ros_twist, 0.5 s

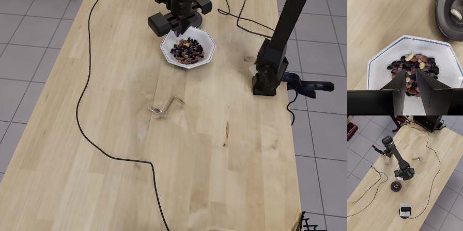R 269 -134 77, 3 -7 -100, -78 -62 1, 14. Camera 247 418 597, 3 -45 -89, -100 -7 0

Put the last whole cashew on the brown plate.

twist: {linear: {x: 0.011, y: -0.004, z: -0.002}, angular: {x: 0.13, y: 0.13, z: -1.15}}
gripper: {position: 0.015}
